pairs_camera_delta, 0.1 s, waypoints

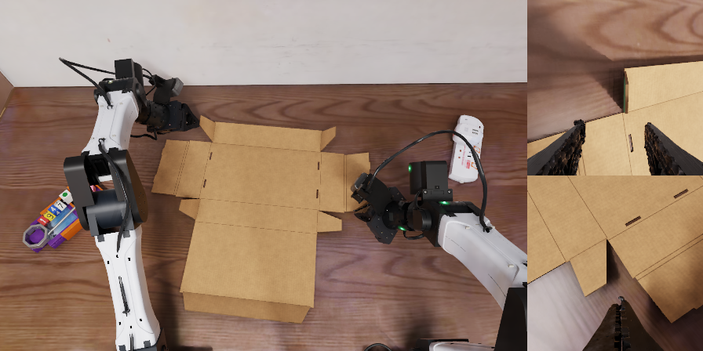R 213 85 799, -48 7 88, 59 -72 37, 0. L -193 -132 932, 54 8 84, 84 -3 -54, 44. Camera 818, -1 -50 -87

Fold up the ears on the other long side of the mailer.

R: position x=+4 y=+24 z=+17 rotation rx=-3.4 ry=+0.9 rz=+0.4 | L: position x=+6 y=-2 z=+4 rotation rx=+0.4 ry=+2.4 rz=-0.9 grip=+1
